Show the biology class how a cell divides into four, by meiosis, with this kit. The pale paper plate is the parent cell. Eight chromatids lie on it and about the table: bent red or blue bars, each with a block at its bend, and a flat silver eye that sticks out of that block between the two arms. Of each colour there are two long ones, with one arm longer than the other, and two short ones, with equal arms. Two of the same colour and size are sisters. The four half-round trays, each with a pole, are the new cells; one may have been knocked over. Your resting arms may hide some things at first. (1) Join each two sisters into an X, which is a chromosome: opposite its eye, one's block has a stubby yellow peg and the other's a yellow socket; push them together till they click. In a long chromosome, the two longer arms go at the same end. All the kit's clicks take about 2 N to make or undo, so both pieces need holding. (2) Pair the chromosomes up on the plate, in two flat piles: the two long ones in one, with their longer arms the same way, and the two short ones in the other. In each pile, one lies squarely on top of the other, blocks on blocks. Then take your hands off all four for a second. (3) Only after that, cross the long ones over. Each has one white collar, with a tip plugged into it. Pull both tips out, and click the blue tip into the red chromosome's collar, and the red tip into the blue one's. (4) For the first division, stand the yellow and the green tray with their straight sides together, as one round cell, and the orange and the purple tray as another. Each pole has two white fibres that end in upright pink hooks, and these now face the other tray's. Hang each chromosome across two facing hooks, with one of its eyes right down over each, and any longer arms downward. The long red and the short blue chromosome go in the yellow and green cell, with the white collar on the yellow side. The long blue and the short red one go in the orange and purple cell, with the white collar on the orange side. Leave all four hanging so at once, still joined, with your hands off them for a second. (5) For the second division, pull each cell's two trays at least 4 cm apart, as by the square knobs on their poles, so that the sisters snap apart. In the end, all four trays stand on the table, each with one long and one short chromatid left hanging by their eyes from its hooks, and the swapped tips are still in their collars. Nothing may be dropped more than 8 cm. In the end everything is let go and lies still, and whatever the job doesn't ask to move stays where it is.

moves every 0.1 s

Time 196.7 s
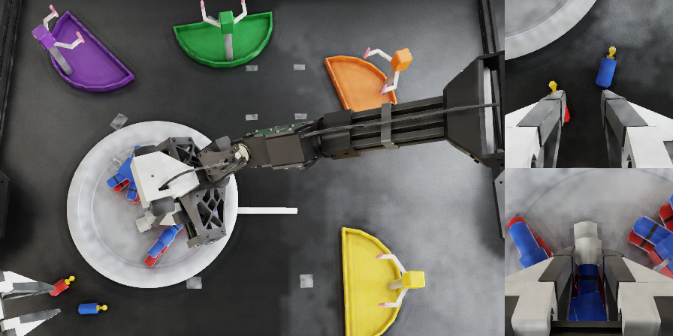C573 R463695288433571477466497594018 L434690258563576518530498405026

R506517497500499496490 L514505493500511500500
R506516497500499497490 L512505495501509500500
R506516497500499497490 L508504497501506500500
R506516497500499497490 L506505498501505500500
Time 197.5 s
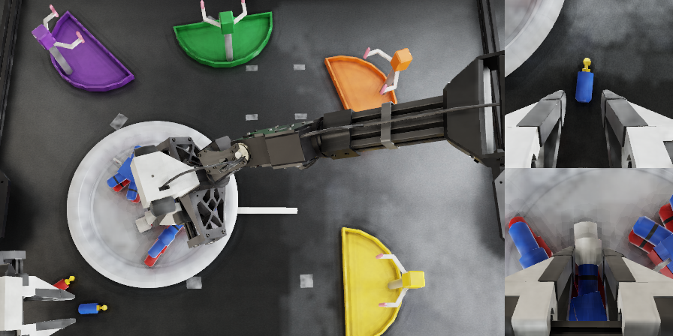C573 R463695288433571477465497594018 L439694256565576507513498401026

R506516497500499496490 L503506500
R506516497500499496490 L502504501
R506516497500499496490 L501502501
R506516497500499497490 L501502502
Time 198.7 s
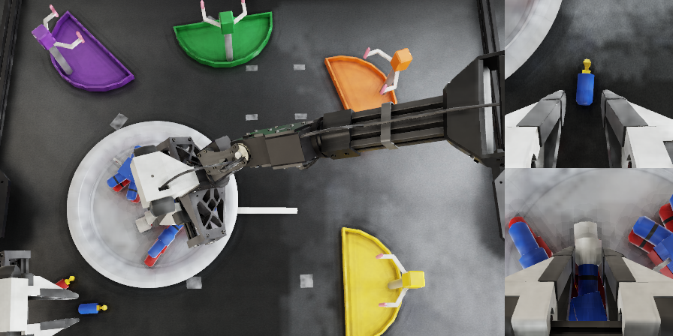C573 R463695288433571477465497594018 L439695256565576506511499401026

R507517497500499496490 L505508499500508500500
R506516497500499496490 L505511500500507501500
R506516497500499496490 L504510501500504501500
R506516497500499497490 L503509501
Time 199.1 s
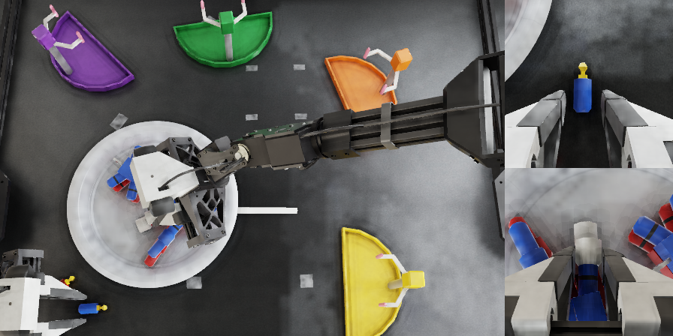C573 R463695288434571478465497594018 L441698256565576502505498400026

R506516497500499497490 L503508499
R506516497500499497490 L502509500
R507517497500499496490 L502506501
R506516496500499496490 L502504500
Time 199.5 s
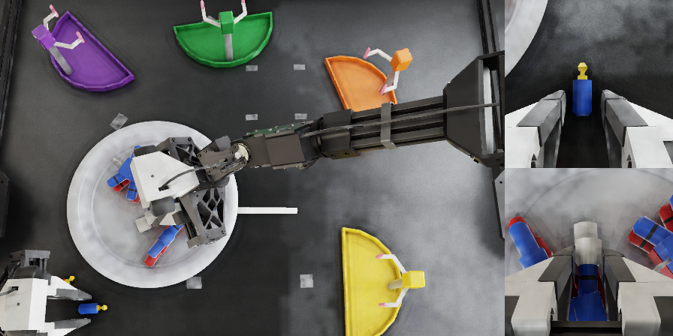C573 R463695288433571477465497594018 L442701256565576502505498400026

R506516497500499497490 L502504500
R506516497500499497490 L501503500
R506516498500499497490
R506516496500499497490
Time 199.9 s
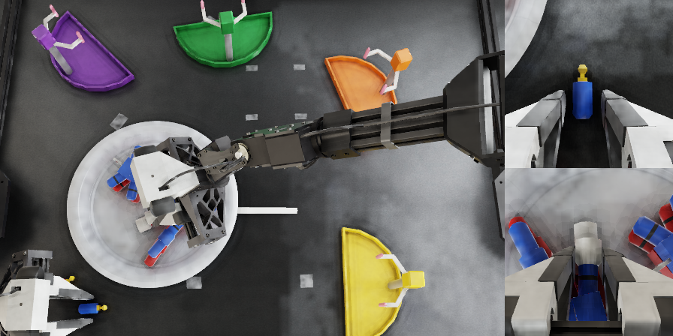C573 R463695288433571477465497594018 L442702256565576502504499400026

R507516497500499496490
R506515498500499496490
R506516496500499496490 L499501501500499500493
R506516497500499497490 L499500500500499500493
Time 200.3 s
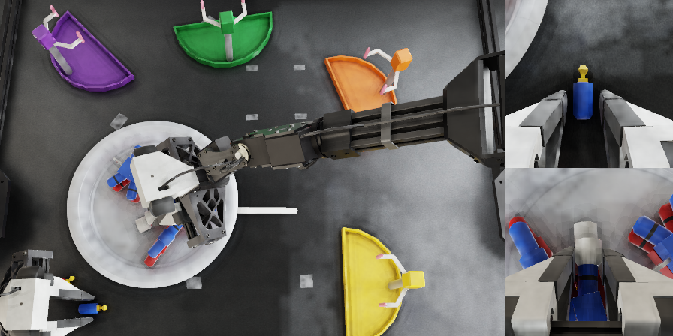C573 R463695288433571477465497594018 L443702256565576502505499400022

R506516497500499497490
R506516497500499497490
R506516497500499496490
R506516497500499496490
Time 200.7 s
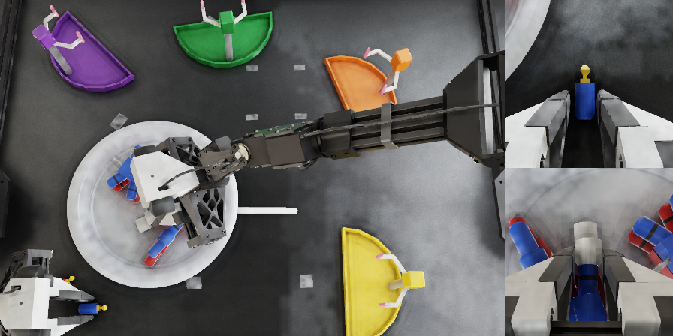C573 R463695288433571477465497594018 L443702256565576502505499400020

R506516497500499497490 L499500499500500500481
R506516498500499497490 L499501499500500500481
R506516497500499497490 L498501499500501500488
R506516497500499496490 L499501499500501500488
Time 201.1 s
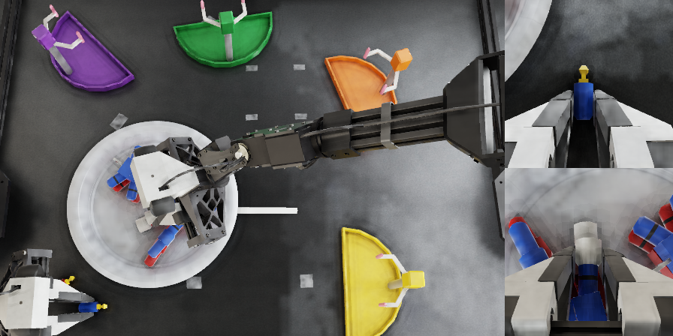C573 R463695288433571477465497594018 L443702257566576503506499400014

R507516497500499496490 L499500498500501500488
R506516497500499497490
R506516497500499497490
R506516497500499497490
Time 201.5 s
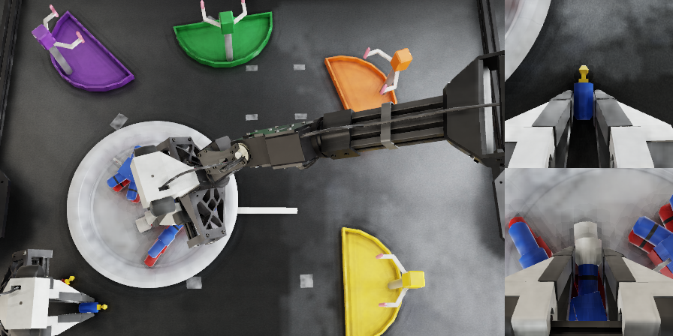C573 R463695288433571477465497594018 L443702256566575503505499400014

R506516497500499496490
R506516496500499496490
R506516498500499496490
R507516497500499497490
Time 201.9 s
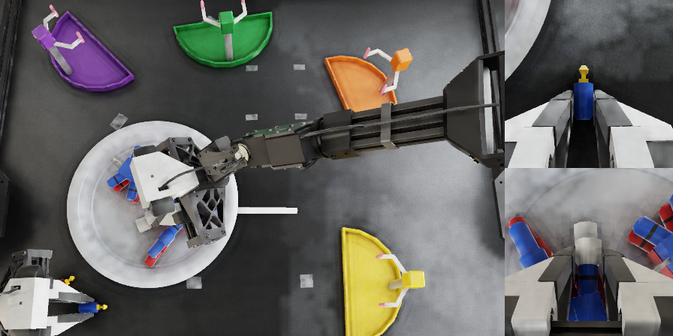C573 R463695288433571477465497594018 L443702256566575503505499400014

R506516497500499497490
R506516497500499497490 L499492499
R506516497500499496490 L500483500
R506516497500499496490 L504474512499495500490
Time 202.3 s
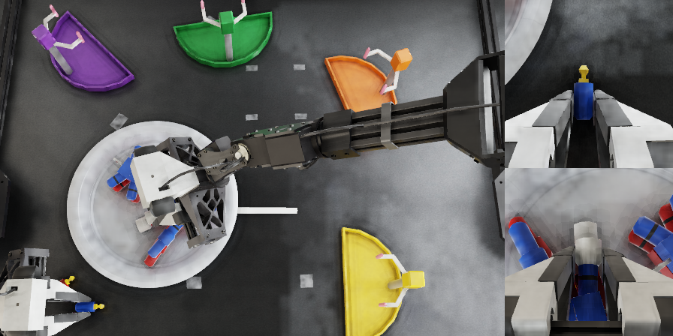C573 R463695288433571477465497594018 L442699257565576503504500400013

R506516497500499497490 L508469523498490499490
R507516497500499497490 L512477535498487499490
R506516497500499497490 L513486541498486499490
R506516497500499496490 L513493542499487499490
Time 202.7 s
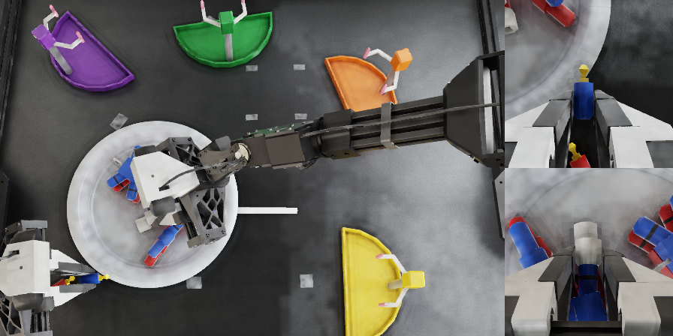C573 R463695288433571477465497594018 L445692268564576510517499402013

R506515497500499496490 L513502539499489499490
R506516497500499496490 L511508533500491499490
R506516497500499497490 L509511527500493499490
R506516497500499497490 L506507517501496499490
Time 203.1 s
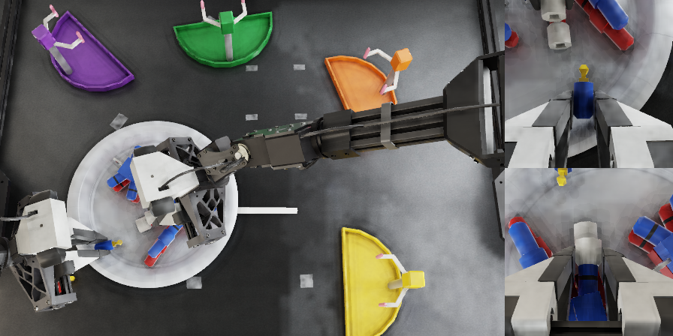C573 R463695288433571477465497594018 L448695279563576517529497404014

R507516497500499496490 L505507512501497499490
R506516496500499496490 L505508511501497499490
R507516497500499496490 L504509512501497499490
R506516498500499497490 L504507511501497499490
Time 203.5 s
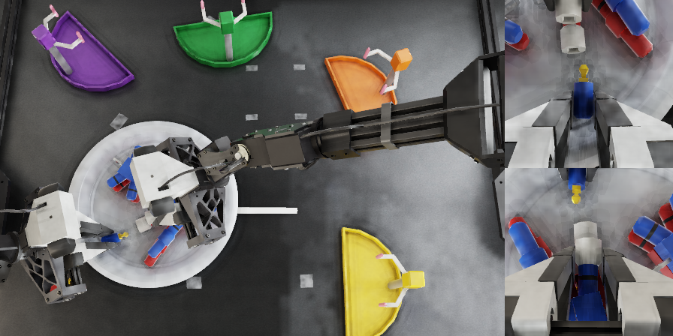C573 R463695288433571478466497594018 L450698281562576519532497405014

R506516497500499497490 L503505509
R506516497500499497490 L505502508
R506516497500499497490 L506502508501498500490
R506516497500499496490 L508502507
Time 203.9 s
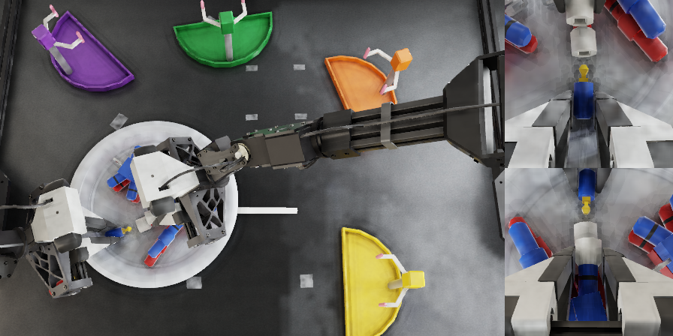C573 R463695288433571477465497594018 L450700284561576520533499406014

R506516496500499496490 L509501506
R507517497500499496490 L509499503
R506516498500499497490 L508497502
R506516497500499497490 L506497501
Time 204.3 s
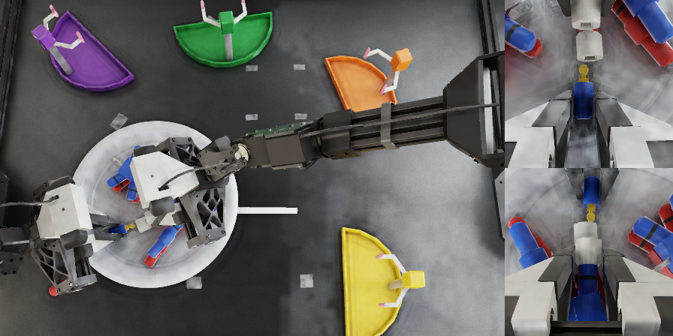C573 R463695288433571477465497594018 L451701285561577521533499406014

R507516497500499497490 L506497500
R506516497500499497490 L505497500
R506516496500499496490 L506497501
R506516497500499496490 L505498501
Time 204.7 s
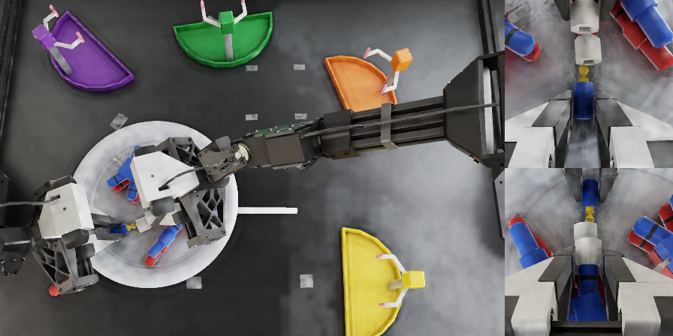C573 R463695288433571478466497594018 L452701285561576521534499406014

R506516497500499497490 L503499501
R507516497500499497490
R506516497500499497490
R506515497500499496490
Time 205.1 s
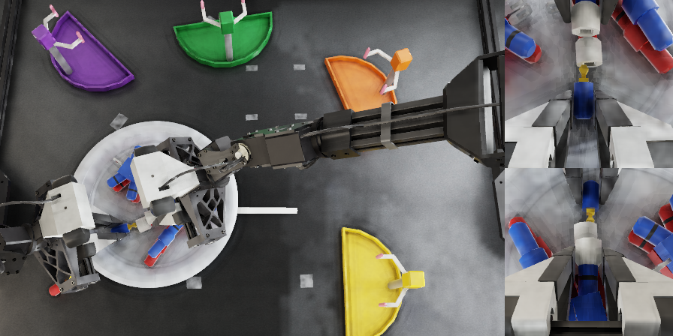C573 R463695288433571477465497594019 L452701285561576521534498406014

R506516497500499496490
R506516497500499496490 L498498498
R506516497500499497490 L494499497
R506516497500499497490 L491499496
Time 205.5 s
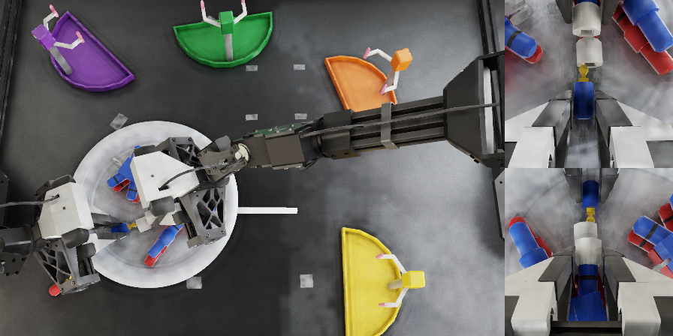C573 R463695288433571477466497594019 L452700285562575522535498406014

R506517497500499497490 L488500496
R506516497500499497490 L489492498
R506516496500499496490 L491484500
R506516496500499496490 L488481487500502501490
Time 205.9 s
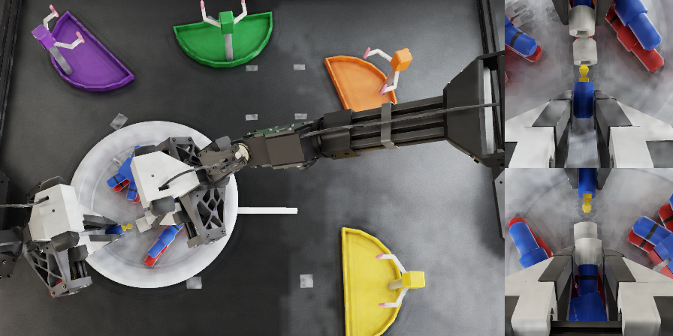C573 R463695288433571477466498594019 L450696284563575522535499406013

R506516496500499496490 L484483474499503501490
R506516497500499497490 L487489474499504501490
R506516498500499497490 L489491471498503501490
R506516497500499497490 L488492467499503501490
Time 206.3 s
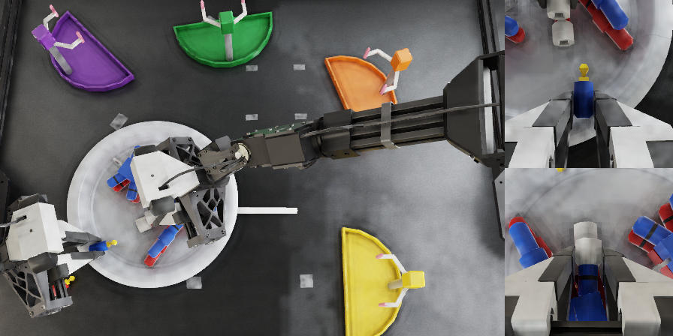C573 R463695288433571477466498594019 L446692276563575520532499405013

R506516497500499497490 L485491459499506500490
R506516496500499496490 L489494470499505500490
R506516496500499496490 L489496471499504500490
R506516497500499496490 L488496468500504501490
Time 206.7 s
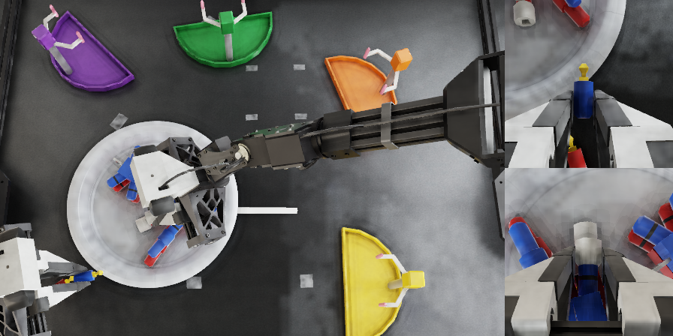C573 R463695288433571478466498594019 L443690266564575518529498404013

R506516498500499497490 L485495458500507501490
R507516497500498497490 L489497470500506501490
R506516497500499497490 L489499471500505501490
R506516497500499497490 L489499467501505501490
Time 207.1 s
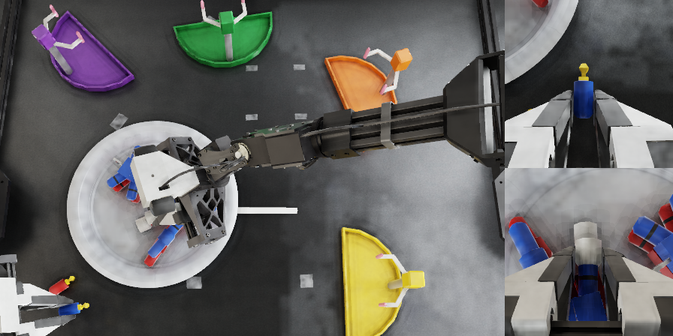C573 R463695288433571477465497594019 L439688254564575514524498403014

R506516497500499496490 L487499459501506501490
R506516497500499496490 L489499470500505501490
R506516497500499496490 L496508485500506500490
R507516497500499497490 L502517495500507500490
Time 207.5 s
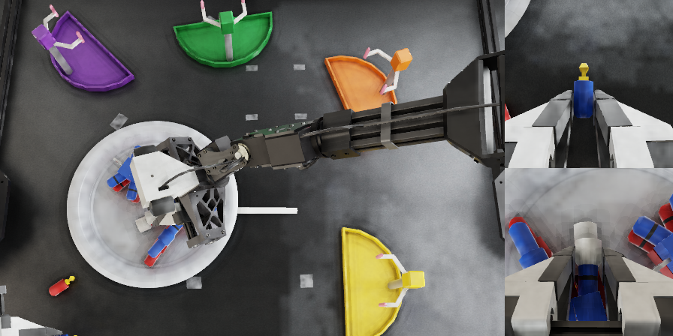C573 R463695288433571477465497594019 L437688245565575510519497402014

R506516497500499497490 L506520511500508501490
R506517497500499496490 L508518524501507501490
R506516497500499496490 L508515530501505501490
R507517497500499496490 L506513525501504501490
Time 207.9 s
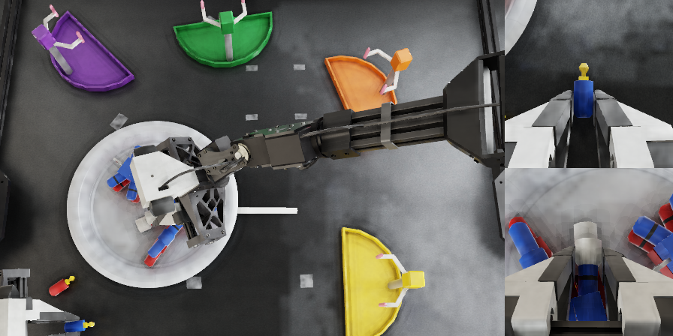C573 R463695288433571477466497594019 L441694251566575506513497401014

R506516497500499497490 L504512519501504501490
R506516497500499497490 L502511515501504501490
R507516497500499497490 L500510514501503501490
R506516497500499496490 L498510509501502501490
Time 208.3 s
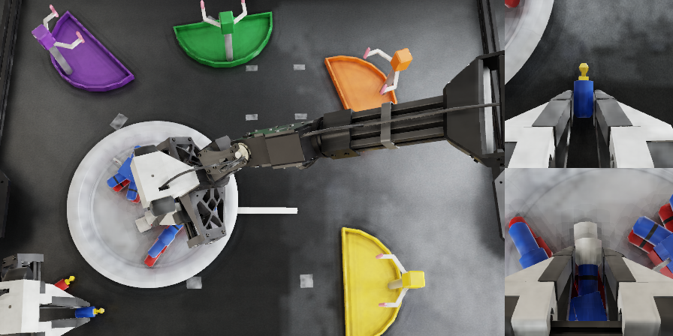C573 R463695288433571477465497594019 L443696255567574504510496401014

R506516497500499496490 L497512506
R506516497500499497490 L496512505502502502490
R506516497500499497490 L496512504502502502490
R506516497500499497490 L495510505
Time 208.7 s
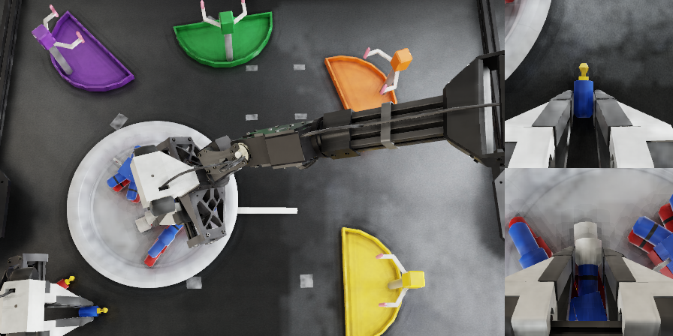C573 R463695288433571477465497594019 L443699255567574504510497401014

R507516496500499496490 L495509506
R507516496500499496490 L495507505
R506516496500499497490 L496506506
R506517497500499496490 L495506505
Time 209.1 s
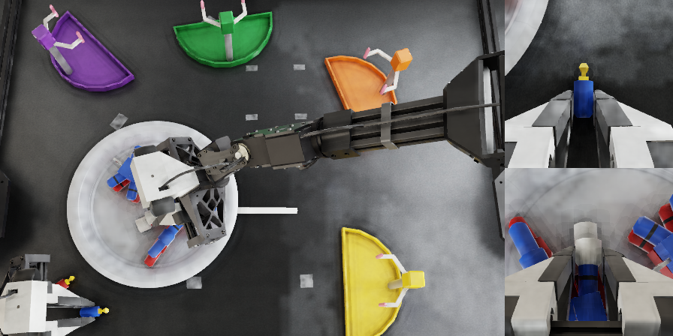C573 R463695288433571477465497594019 L443700255567574504509497400014

R506516497500499497490 L495505506
R506516497500499497490 L495504505
R506516497500499496490 L495503506501501502514
R506515497500499496490 L495503506501501502514
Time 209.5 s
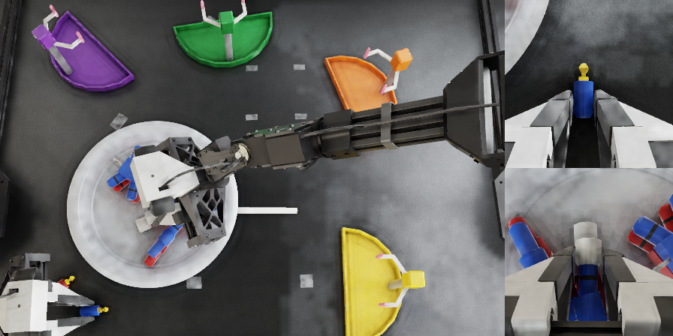C573 R463695288433571478466497594019 L443701256566575504509498400020

R506516497500499496490 L497502504501500501511
R506516498500499497490 L498501502
R506516498500499497490
R506516497500499497490
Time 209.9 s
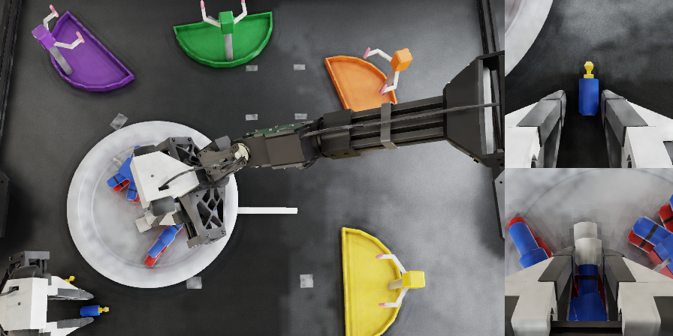C573 R463695288433571477465497594019 L442702256566575504509498400026

R506516496500499496490
R506516496500499496490
R507516497500499497490
R507517498500499497490
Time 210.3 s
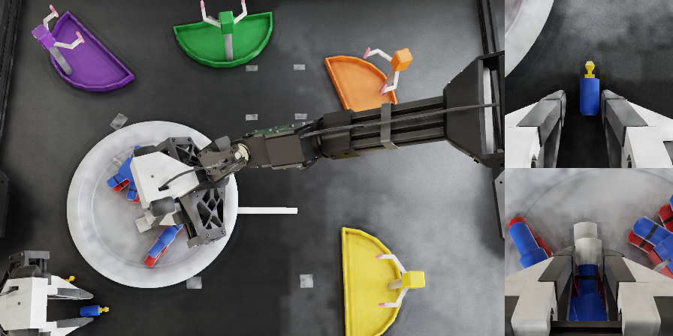C573 R463695288433571477465497594019 L442702256566575505509498400026

R506517498500499496490
R506516497500499496490
R506516497500499497490
R506516497500499497490
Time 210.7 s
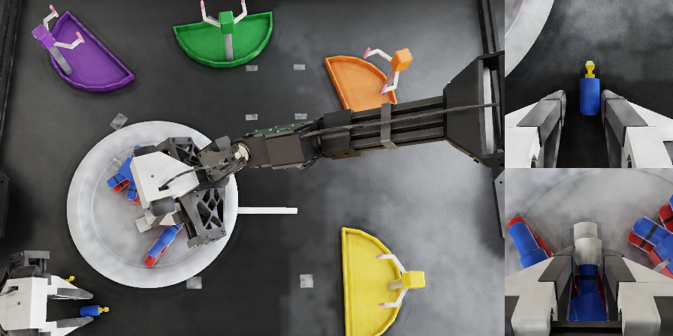C573 R463695288433571477465497594019 L442702256566575505509498400026

R506517497500499496490
R507517496500499496490
R507517497500499496490
R506514497500499496490 L498498499
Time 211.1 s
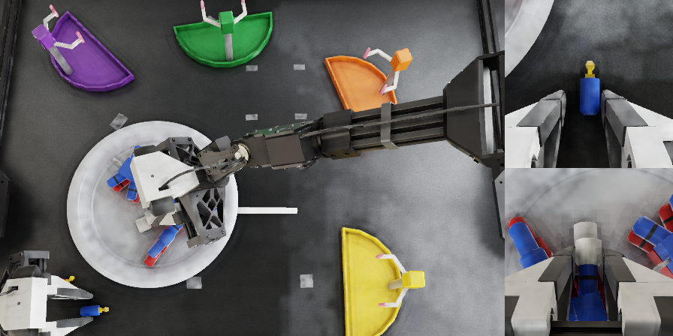C573 R463695288433571478466497594019 L442702256566575505509498400026

R504511498500499497490 L497496499
R503509497500499497490 L496494499
R502507497500499497490 L496492498
R501504499 L496490497
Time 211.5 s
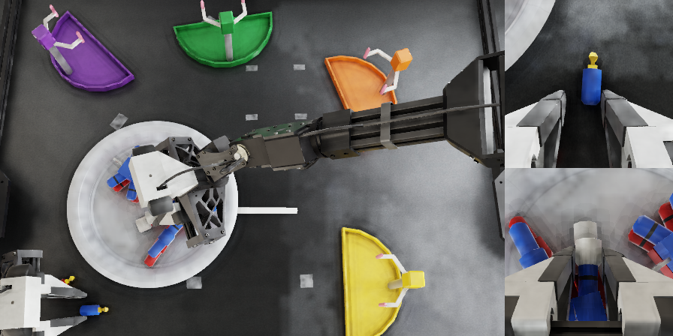C573 R463695288434572478466498594019 L440701257565576505510499400026

R499502499 L496489498
R498499498 L497486499
R497497498 L498485500
R497497499500499500514 L500483500
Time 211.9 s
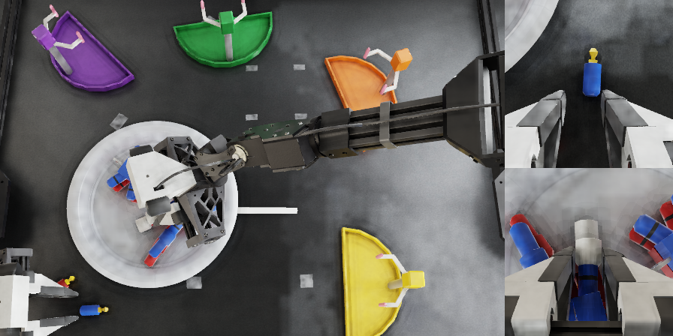C573 R463695288436574477465498594019 L438697257565576505509499400026

R497498498500499500509 L502482502
R496498499500500500507 L503482502
R496496499 L504482503
R499486500 L506482504
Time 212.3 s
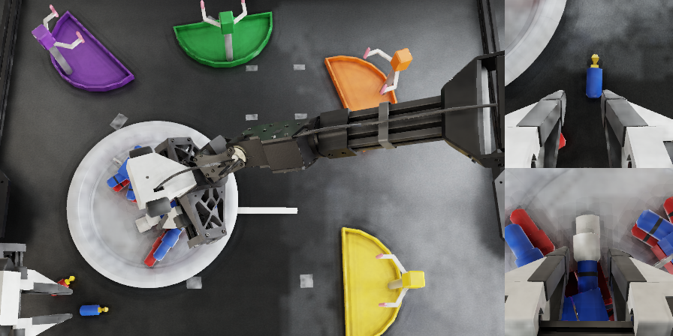C573 R464696288438575477464499593027 L438692257565576504508499400026

R501477501 L507482505
R513469505 L507483504
R523462508 L507483504
R523470509 L507485501
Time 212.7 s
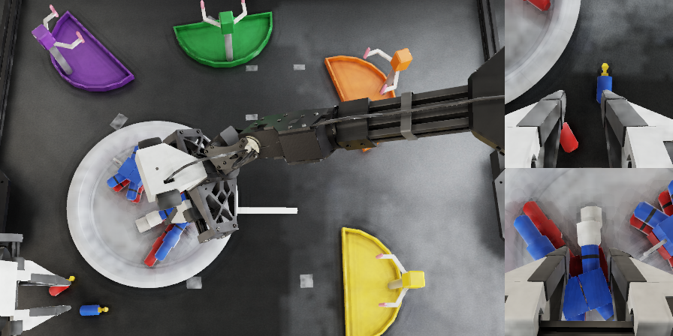C573 R469689290438575477464499593027 L438687260565576505508499400026

R527477510 L507486500
R533481509 L508486499
R538481510 L509484499
R527485509 L508486498
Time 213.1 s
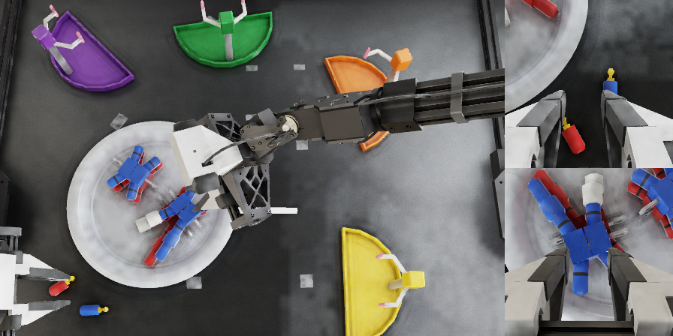C573 R480683293437574477464498593027 L439685262565576505509500400026

R528487509 L508486497
R534489508 L509485497
R539488510 L510483498
R529490507 L509486498
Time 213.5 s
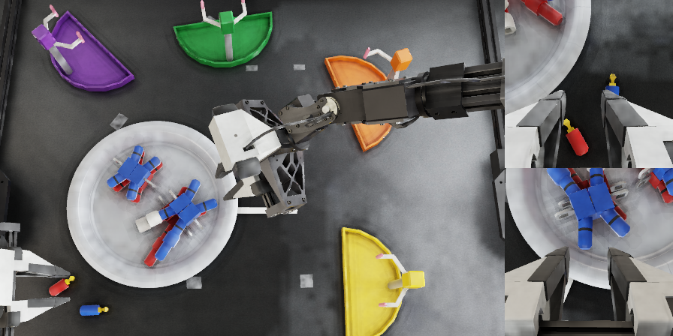C573 R491680296437574477464498593027 L440682263565576505509500400026

R530492507 L509485497
R534492508 L509485497
R540492510 L510483497
R530495507 L508486498
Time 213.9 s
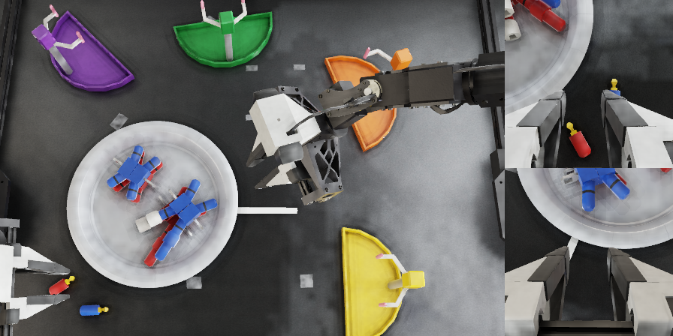C573 R502677300436573477464498593027 L441679264565576505509500400026

R530495507 L509486498
R535495506 L509485497
R540494509 L509485498
R530496507 L509486497
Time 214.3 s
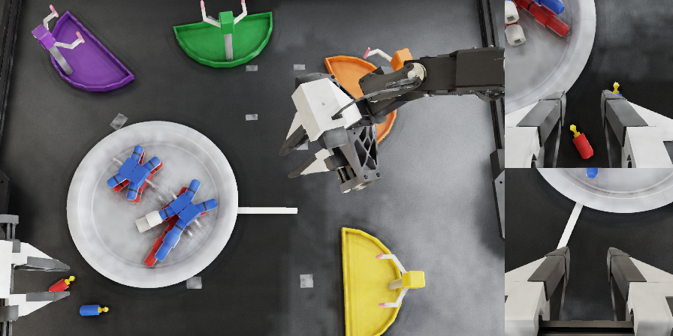C573 R513674303436573477465498594027 L441677264565576505509500400026

R531498506 L509486497
R535498506 L509486497
R541497509 L509485497
R530499507 L509486497
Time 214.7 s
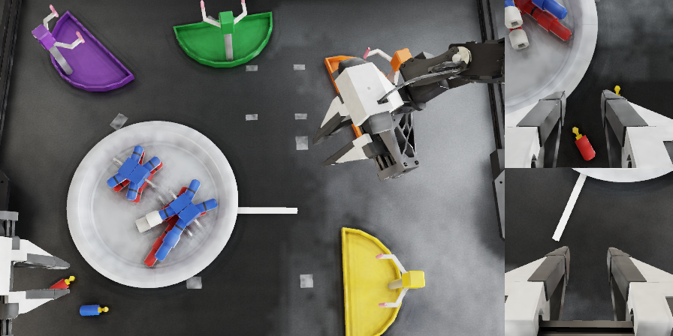C573 R524671306435573478465498594027 L442675265565576505509500400026

R531500506500500498500 L509487497
R536500506 L509487497
R541498508 L509486497
R531501506 L508487496
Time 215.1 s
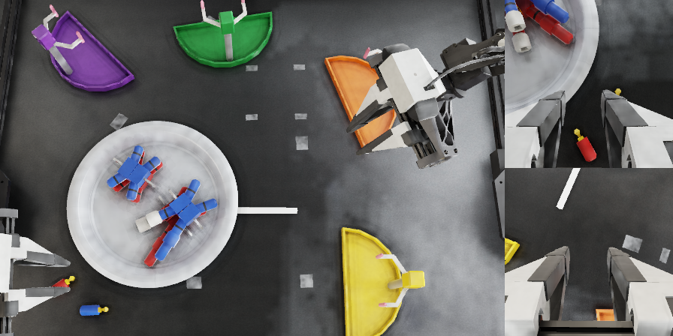C573 R536669309435573479465496594027 L442674265565576506509500400026

R531501505 L508487497
R533501505498499497500 L508486497
R533500506498500498500 L509486498
R522503503498500498500 L509488497
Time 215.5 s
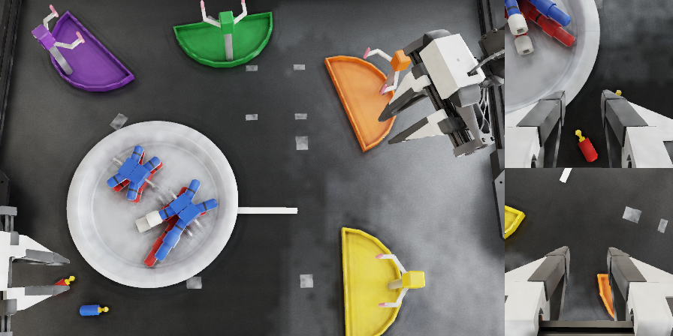C573 R546667312435573479465496594027 L442673266565576506509500400026

R518503501 L509488497
R517504500498499498500 L509487496
R517504501497500498500 L508487497
R515504501497500498500 L508488496
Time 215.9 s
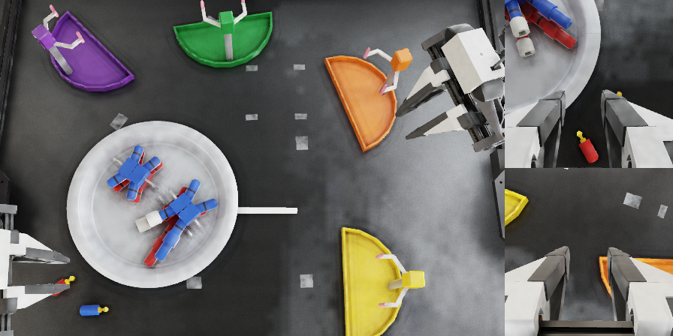C573 R551666314435573479465496593027 L443672266565576506509499400026

R511504500497500498500 L508488496
R509504499497500498500 L508489496
R508505499497500498500 L508489497
R509505499497500498500 L509488497
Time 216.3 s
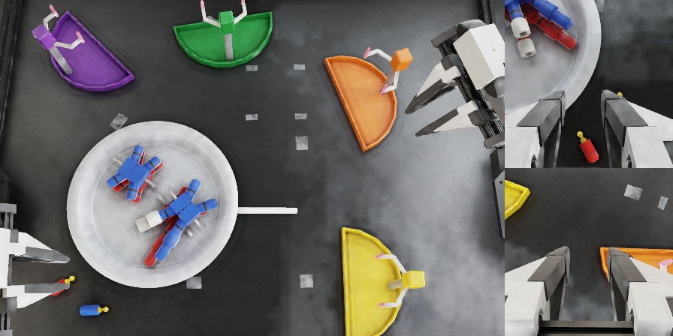C573 R554666314436574479465496593027 L443671266565576506509500400026

R509505499497500498500 L508488497
R509505500497500498500 L508488497
R506505498497500498500 L508489496
R503505498497500499500 L508490496
